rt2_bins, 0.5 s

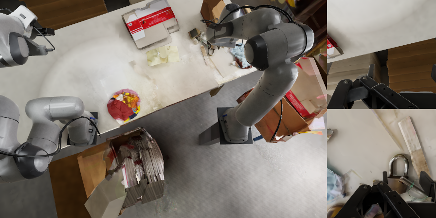R 471 -375 85, -2 1 -100, 17 99 1, 54. L 350 537 418, 50 1 -86, -2 100 -1, 88. Camera -247 -8 1247, 25 -2 -97, -2 -100 1

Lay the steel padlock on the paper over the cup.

0 128 128 118 127 128 129 99 128 128 128 128 128 128 0
